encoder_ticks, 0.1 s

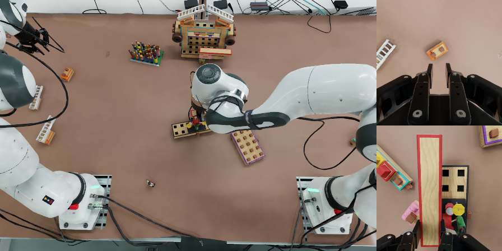R joints 49 24 10 -112 -12 140 145, 331 23 122, 8 4 -100, -97 -21 -8, 31. L joints -28 19 50 -114 -21 129 -8, 583 708 210, 8 1 -100, 64 -77 5, 23. Camera -49 58 1044, 33 1 -95, 1 -100 -1
2607,2322,2166,774,1915,3641,3697,31,1726,2266,2617,747,1812,3518,1955,23

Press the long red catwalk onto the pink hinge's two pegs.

2611,2332,2163,787,1914,3640,3700,0,1726,2266,2617,747,1812,3518,1955,23
